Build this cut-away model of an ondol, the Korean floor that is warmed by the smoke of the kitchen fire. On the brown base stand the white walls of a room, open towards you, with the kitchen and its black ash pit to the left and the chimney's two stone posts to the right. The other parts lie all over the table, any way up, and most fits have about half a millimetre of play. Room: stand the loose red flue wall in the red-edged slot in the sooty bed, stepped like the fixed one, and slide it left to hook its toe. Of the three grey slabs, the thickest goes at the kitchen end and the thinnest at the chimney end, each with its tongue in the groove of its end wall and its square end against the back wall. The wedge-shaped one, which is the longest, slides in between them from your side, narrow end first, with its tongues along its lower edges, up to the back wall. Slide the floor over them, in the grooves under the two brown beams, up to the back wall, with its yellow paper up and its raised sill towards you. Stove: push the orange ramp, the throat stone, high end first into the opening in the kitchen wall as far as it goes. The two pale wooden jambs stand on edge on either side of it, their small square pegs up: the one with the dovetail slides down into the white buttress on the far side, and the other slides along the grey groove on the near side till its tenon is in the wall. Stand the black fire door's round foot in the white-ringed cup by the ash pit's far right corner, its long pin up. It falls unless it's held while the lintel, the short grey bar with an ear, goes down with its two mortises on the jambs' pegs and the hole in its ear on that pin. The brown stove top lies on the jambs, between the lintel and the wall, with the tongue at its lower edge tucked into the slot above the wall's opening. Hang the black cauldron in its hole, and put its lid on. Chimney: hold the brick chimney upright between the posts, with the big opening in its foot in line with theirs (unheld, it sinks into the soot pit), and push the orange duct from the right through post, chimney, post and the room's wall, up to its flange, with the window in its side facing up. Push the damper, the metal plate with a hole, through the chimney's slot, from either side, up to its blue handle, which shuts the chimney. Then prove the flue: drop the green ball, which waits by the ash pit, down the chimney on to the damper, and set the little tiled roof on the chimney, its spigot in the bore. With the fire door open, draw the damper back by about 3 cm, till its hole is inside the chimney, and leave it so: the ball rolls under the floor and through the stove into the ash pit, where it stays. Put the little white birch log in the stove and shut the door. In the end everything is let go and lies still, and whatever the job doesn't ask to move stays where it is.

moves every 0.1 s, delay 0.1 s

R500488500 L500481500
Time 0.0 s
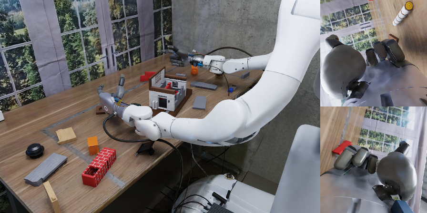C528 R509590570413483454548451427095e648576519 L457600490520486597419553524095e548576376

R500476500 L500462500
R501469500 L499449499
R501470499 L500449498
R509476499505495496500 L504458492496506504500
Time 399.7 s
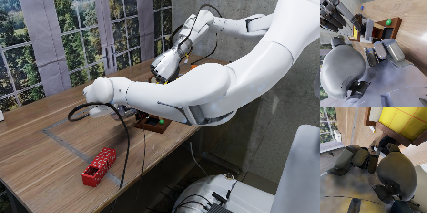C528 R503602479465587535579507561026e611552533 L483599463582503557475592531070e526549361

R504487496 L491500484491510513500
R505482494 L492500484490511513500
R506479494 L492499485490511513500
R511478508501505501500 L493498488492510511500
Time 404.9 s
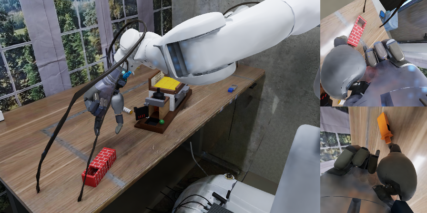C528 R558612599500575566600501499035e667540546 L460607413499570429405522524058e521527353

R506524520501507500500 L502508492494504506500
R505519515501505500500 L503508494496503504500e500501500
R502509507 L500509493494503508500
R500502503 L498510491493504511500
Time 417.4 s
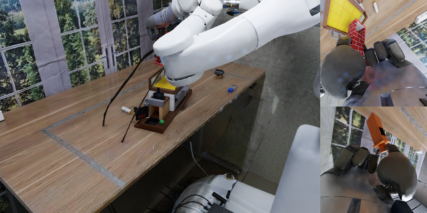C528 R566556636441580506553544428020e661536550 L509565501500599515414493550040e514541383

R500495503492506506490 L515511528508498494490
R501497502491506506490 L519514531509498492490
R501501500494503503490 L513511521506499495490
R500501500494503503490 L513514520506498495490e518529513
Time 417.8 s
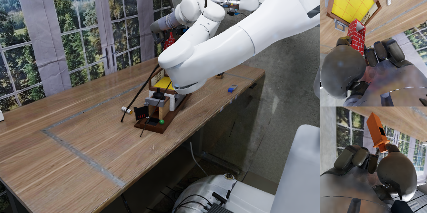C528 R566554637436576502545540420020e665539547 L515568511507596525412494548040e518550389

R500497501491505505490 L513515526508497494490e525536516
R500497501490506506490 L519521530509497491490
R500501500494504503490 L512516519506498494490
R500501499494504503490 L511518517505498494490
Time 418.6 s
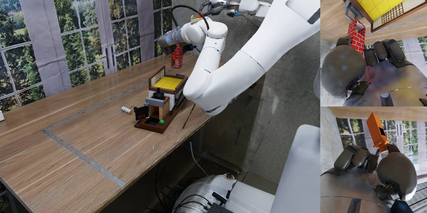C528 R566552638426568496528525407020e671545542 L524580530519588545409499541040e535569398

R500499498490506505490 L507530513
R499500497490506505490 L509534512
R499502497488507505490 L508522507
R499501497485508506490e510506492 L505509502
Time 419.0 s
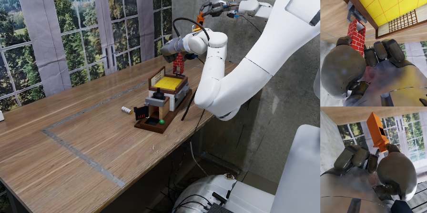C528 R566552638421561493518512402020e675548540 L526590534519587546408499539040e542573400

R498502495483509506490e510506492 L502501501
R498504494483509505490 L502501501
R497505491484508505490 L502501501
R497505491484508504490 L502501501
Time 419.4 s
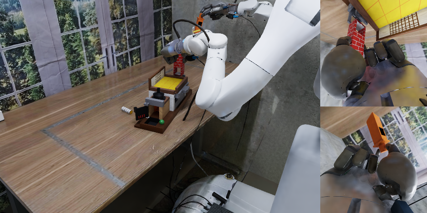C528 R565554636416552489506488401020e677550537 L526590534519587546408499539040e542574400

R497507491483507504490 L502501501
R496506490482507504490 L502501500
R496508489482507504490
R495506488483507504490
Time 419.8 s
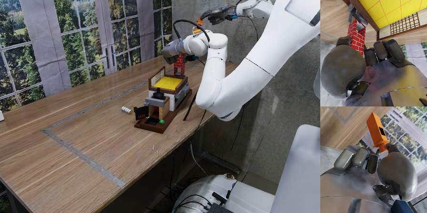C528 R564558631412545485497463407020e676554535 L526590534519587546408499539040e542574400

R494508488483507504490
R494509487482506503490
R493511485482505503490
R493511485482505503490
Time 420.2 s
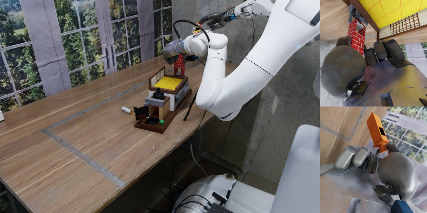C528 R562564626409537482491439421020e672557534 L526590534519587546408499539040e542574400

R492514483481504503490
R492515482481504503490
R491517481481503503490
R491519480481502503490
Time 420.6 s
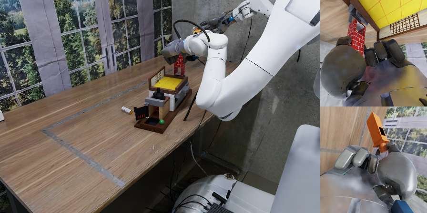C528 R559573617407528477490420441020e665561534 L526590534519587546408499539040e542574400

R491521479482502503490e487506499
R491522478482501503490e490504498
R496517487488501501490
R495518487489500501490
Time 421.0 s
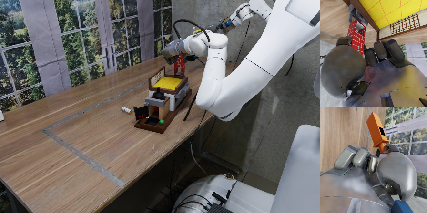C528 R557581609406520473491408462020e660564533 L526590534519587546408499539040e542574400

R492519481486500502490e495502499
R492520481487500502490e499500500
R495524483489499500490
R495527481487499501490
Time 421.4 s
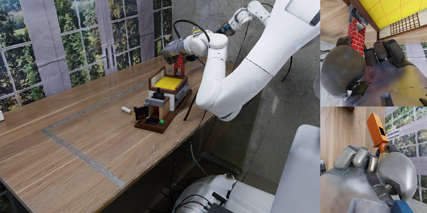C528 R554588602406512470495403478020e658565532 L526590534519587546408499539040e542574400

R492526477486498502490
R491524476487498502490e504500500
R490523476488498502490e508497501
R494532477488498500490
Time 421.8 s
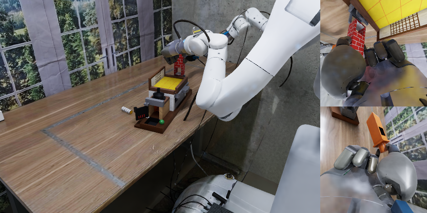C528 R549596592406502465499400496020e658566531 L526590534519587546408499539040e542574400

R498524484492498500490
R494519482496499500490
R492521479e512505492
R491525473e515505491
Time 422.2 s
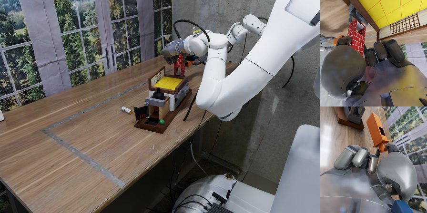C528 R547605585407498464501400504020e659567529 L526590534519587546408499539040e542574400

R496524478
R497518481
R494511484
R495510486e506502496
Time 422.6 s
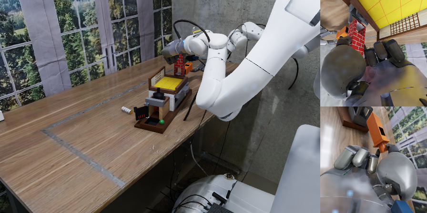C528 R545612578407500464499400503020e663569526 L526590534519587546408499539040e542574400

R496509488e507500498
R498508490
R498507492
R497505493
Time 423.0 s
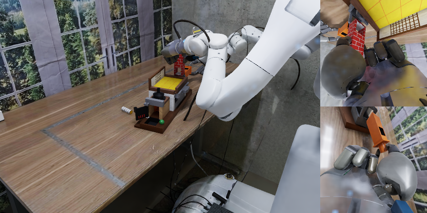C528 R544614574407500464499400503020e664570525 L526590534519587546408499539040e542574400

R497505493
R497505493
R498504494
R499503496
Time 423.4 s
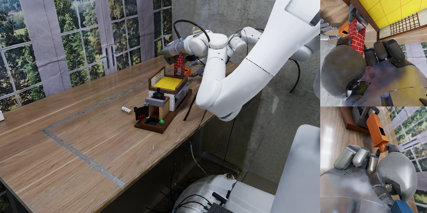C528 R543616572407500464499400504020e664571524 L526590534519587546408499539040e542574400

R499502499
hold
hold
hold
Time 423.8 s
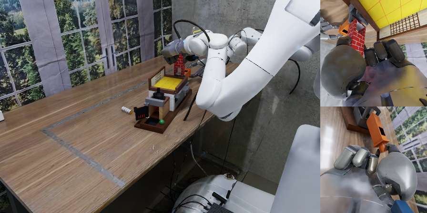C528 R542616571407500464499400504020e664571524 L526590534519587546408499539040e543574399

hold
L499501499
L498503498500501499490
L498505498
L496507498
L497506499
L498508499
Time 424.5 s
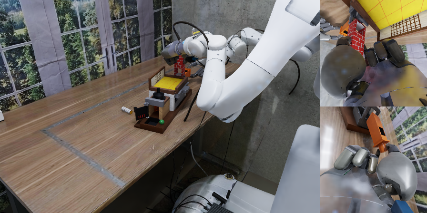C528 R542616572407500464499400504020e664571523 L527592534520587546409500540040e543574399

L498508499
L498507499
L498504499
L497501499
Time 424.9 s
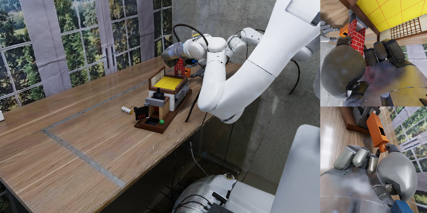C528 R542616572407500464499400504020e664571523 L527593534520587546409500540040e544575398

L497501500
L498501500
L498501499
L498501499
L498501499
L498501499
L498501500
L498501500
L498501500
L498500500
L498500499
L498505499
L498510500
L498514499
L499515499
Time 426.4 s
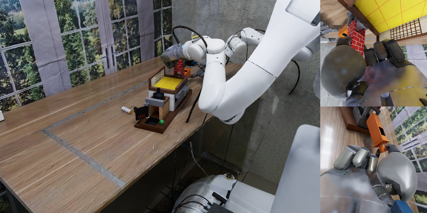C528 R542616572407500464499400504020e664571523 L526596534520587546408500540040e545575397

L499514499
L499512499
L499509499
L499509499
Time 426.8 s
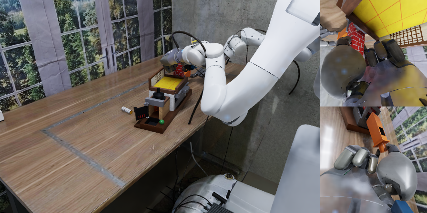C528 R542616572407500464499400504020e664571523 L526600534520587546409500540040e546576397

L499510499
L500507499
L500508499
L500509499
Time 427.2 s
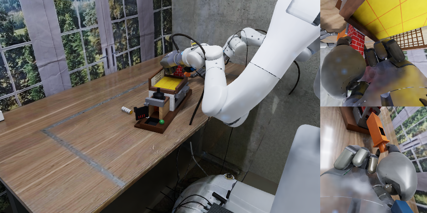C528 R542616572407500464499400504020e664571523 L526602534520587546408499540040e547576396

L500508499
L500504499
L500502499
L499502499
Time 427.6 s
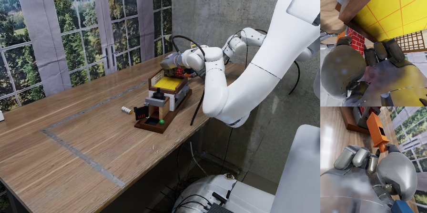C528 R542616572407500464499400504020e664571523 L526603534520587546408500540040e547577396

L499502499
L500502499
L500502499
L500502499
L499502499
L499502499
L500502499
L500502499
L499502499
hold
L500503499
L501504499
L501503499
L500503499
L500503499
L500503499
L500503499
L500503499
L500503499
L500502499
L500502499
L500502499
L500502499
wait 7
R499500498499500501490 L501501499
R498500496
R498501495
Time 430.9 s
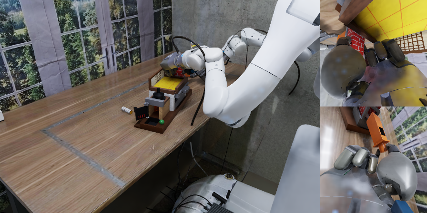C528 R542616571407499464500400504020e664572523 L526604534520587546408500540040e547577396

R498501494501500501490
R498501493
R498501492
R498501493
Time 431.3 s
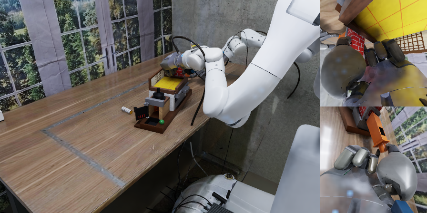C528 R541616569407499464500400503020e664572522 L526604534520587546408500540040e547577396

R498501493
R499501494
R499500495
R499500495
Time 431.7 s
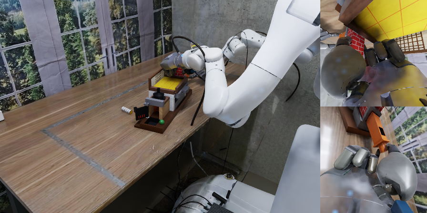C528 R541616569407499464500400502020e664573521 L526604534520587546408500540040e547577396

R499500495
R499500495
R499500495
R499500496
R500500497
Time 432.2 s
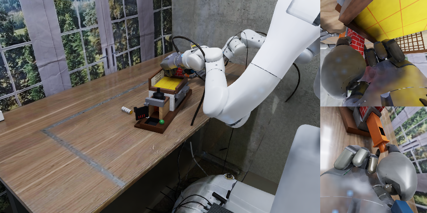C528 R540616567407498464500400503020e664573521 L526604534520587546408500540040e547577396

hold
R501500502
R501500502
R501500502
R501500502
R501500502
R501500502
R501500502
R501500502
hold
L502501499
L502501499
R500500500 L502501499
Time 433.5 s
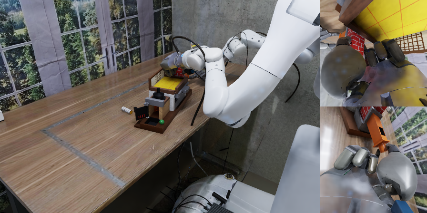C528 R540616567407498464501400503020e664573521 L526604534520587546408500540040e547577396

R498500497 L502501499
R498500495 L502501499
R497500494 L502501499
R497500493 L502501499
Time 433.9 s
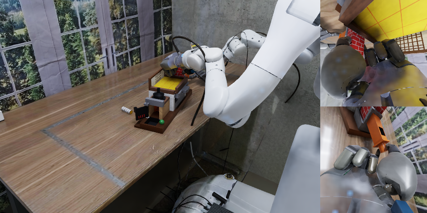C528 R540616567407499464500400503020e664573520 L526604534520587546408500540040e547577396

R497500493 L502501499
R497500494 L502501499
R498500496 L502501499
R498500497 L502501499
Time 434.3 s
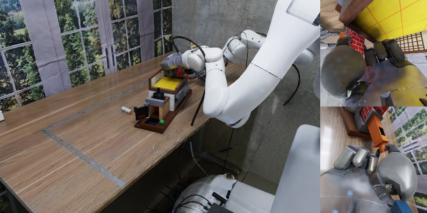C528 R540616566407499464500400503020e664574520 L526604534520587546408500540040e547577396

R498500497 L502501499
R498500497 L502501499
R498500497 L502501499
R498500497 L502501499
R498500497 L502501499
R499500497 L502501499
R499500497 L502501499
R499500498 L502501499
R499500498 L502501499
R499500497 L502501499
R498500495 L502501499
R497500494 L502501499
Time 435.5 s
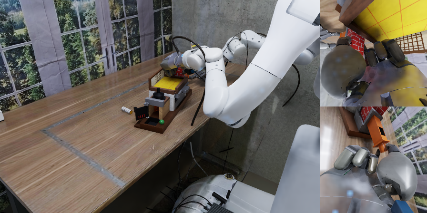C528 R539616566407499464500400503020e664574519 L526604534520587546408500540040e547577396

R497500492 L502501499
R497500492
R500499497
hold
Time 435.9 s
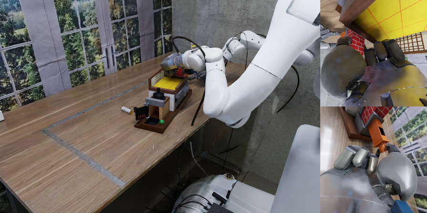C528 R538616563407499464500400503020e664575519 L526604534520587546408500540040e547577396

hold
hold
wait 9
L501500499500500500514
L501500499500500500508
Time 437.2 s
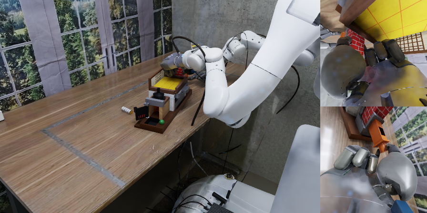C528 R538616563407499464500400503020e664575518 L526604534520587546408500540041e547577396

hold
L502496502
L502496502
L502496502
L502496502
L501497502
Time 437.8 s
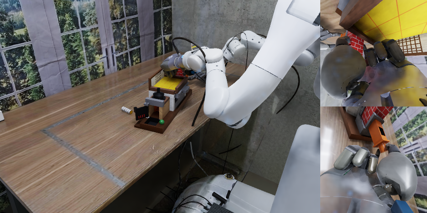C528 R538616563407499464500400503020e664575518 L526605533520587545408500540045e548577395

L501498502
L501498501
L501498501
L501498501
L501498501
L501498501
L500498501
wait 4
R498500497
R497500493
R496500490
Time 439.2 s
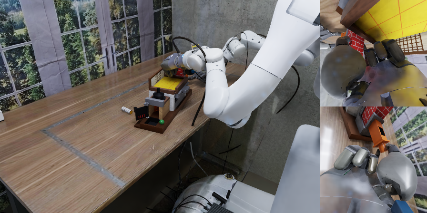C528 R538616563407499464500400502020e664575518 L526604533520587546408500540045e547577395

R495500487
R495500488
R495501489
R495501489
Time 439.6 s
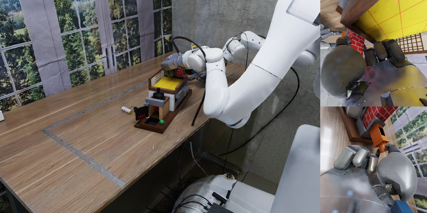C528 R537616559407499464500400503020e664576516 L526604533520587546408500540045e547577395

R496500491
R497500492
R497500492
R497500494
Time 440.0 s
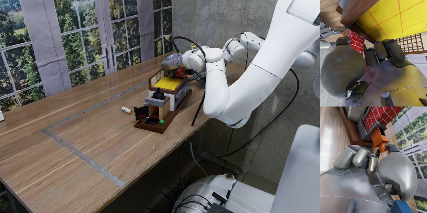C528 R536616557407499464500400503020e663577515 L526604533520587546408500540045e547577395

R498500496
R499500497
R499500498
R499500498
R499500498
R499500498
R499500498
R499500498
R499500498
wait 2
R498500495
R496500491
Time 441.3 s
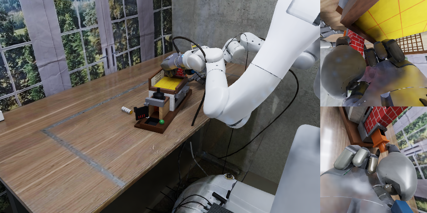C528 R535616556407499464500400503020e663577514 L526604533520587546408500540045e547577395

R496500489
R496500490
R497500493
R498499494
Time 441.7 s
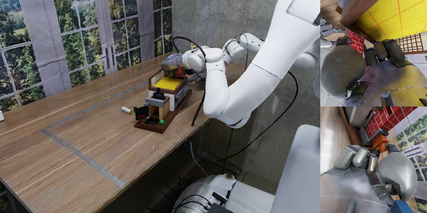C528 R534616552407498464500400503020e663578512 L526604533520587546408500540045e547577395

R498499495
R498500494
R499500496
R500499499
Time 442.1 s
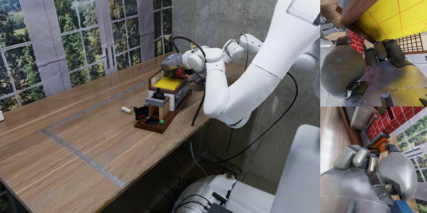C528 R533616550407499464500400503020e662579511 L526604533520587546408500540045e547577395

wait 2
R499500498
R498500496
R497500494
R497500494
